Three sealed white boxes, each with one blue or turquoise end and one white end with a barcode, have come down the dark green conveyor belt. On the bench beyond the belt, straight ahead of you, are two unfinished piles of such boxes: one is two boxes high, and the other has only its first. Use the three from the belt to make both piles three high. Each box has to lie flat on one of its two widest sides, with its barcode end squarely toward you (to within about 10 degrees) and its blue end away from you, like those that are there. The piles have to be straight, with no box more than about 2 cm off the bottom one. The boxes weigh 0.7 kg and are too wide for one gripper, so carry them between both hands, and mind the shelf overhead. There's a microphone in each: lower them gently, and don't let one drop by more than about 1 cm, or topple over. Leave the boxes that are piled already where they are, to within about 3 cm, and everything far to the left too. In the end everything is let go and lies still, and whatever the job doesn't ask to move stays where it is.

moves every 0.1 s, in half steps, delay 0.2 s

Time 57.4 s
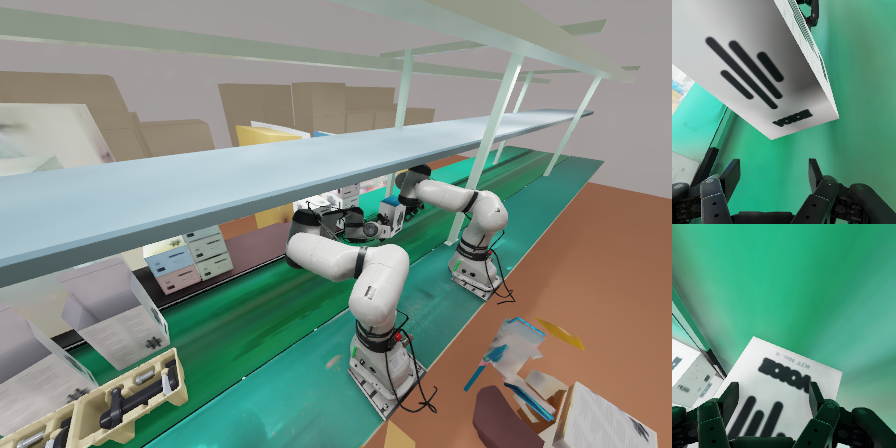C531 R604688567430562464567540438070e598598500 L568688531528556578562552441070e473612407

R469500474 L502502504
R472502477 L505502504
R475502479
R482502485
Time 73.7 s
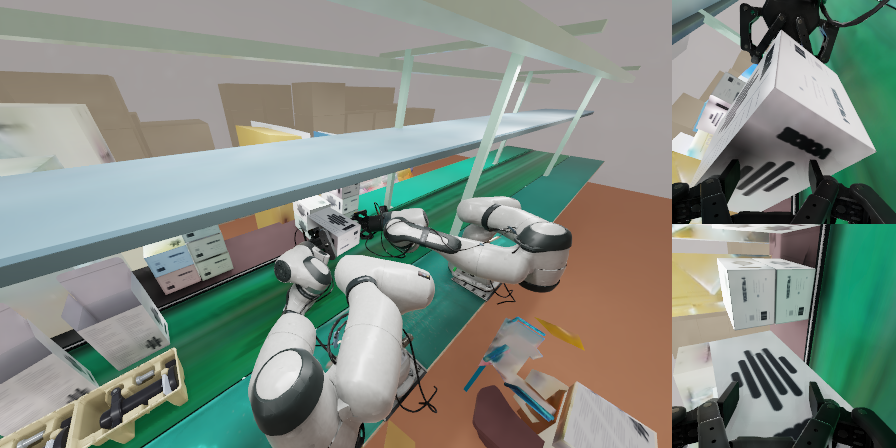C531 R518641476422542546529590468070e651602372 L492641452535530589538582458070e489606283

R442428529496488502500 L506430580502508494500
R438436534496488502500 L503436586503508497500
R447464510496490505500 L511464564501510498500
R457480482496492505500e481480510 L520480538501508498500
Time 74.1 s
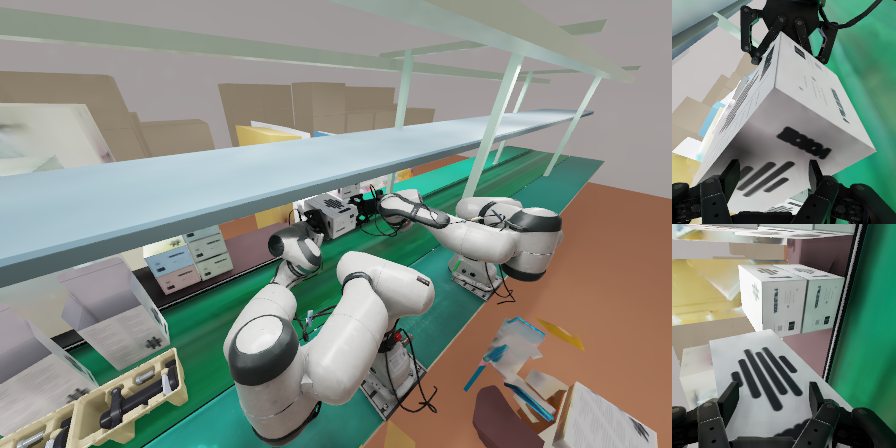C531 R514627489421542545530590468070e640594375 L487627466537529588538582458070e475602294

R464490459497492503500e502478504 L527490515501508498500
R463486456497490503500 L527488512503508497500
R463484466497490503500 L529486519503508497500
R463486472497492503500 L529486524503508497500e480494527
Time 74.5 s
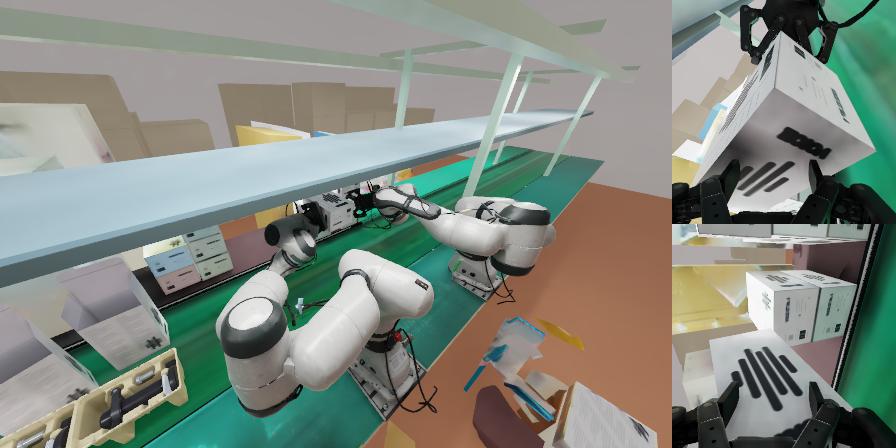C531 R511624495422542546529590467070e634591377 L484624472539529588537582457070e468601302

R462488471496492505500 L529486522501508498500e481488526
R463490464496492505500 L530488514501508498500
R464492459496490505500 L532490509501506498500
R465492458497490503500 L533492507503506497500
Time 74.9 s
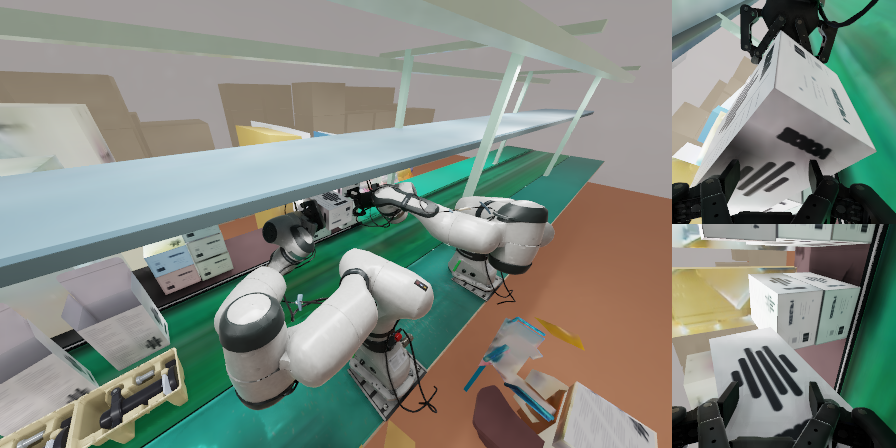C531 R511623497422542547528590467070e633591378 L483623475540529587536582456070e467601304

R465492458497490503500 L536492507503506497500
R467492459497490503500 L536492507503506497500
R467492459497490503500 L536492507503506497500
R467492459496490505500 L536492507501506498500
R467492459496490505500 L536492507501506498500
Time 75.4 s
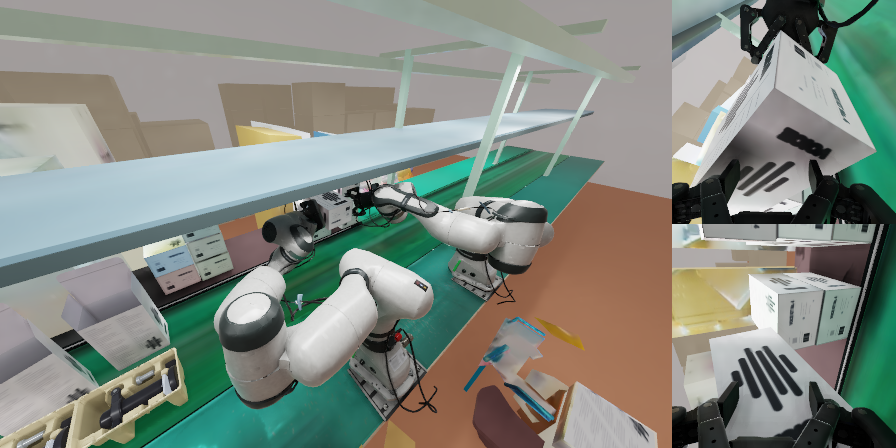C531 R511623497422542547528590467070e631590379 L483624475540529587536582456070e466601306

R465492458496490505500 L536492507501506498500
R465492458497490503500 L536492507501506498500
R465492458497490503500 L536492507501506498500
R465492458497490503500 L536492507501506498500
R456490468495494503500 L523488522500510497500
R447486479492496504500 L512484536498514496500
R438486503492498504500 L501482561498516496500
R438486518493498502500 L502486575498514496500e453496581
R438490524493498502500 L504488579498514496500e455484588
R437492523495494503500 L504490576500510497500
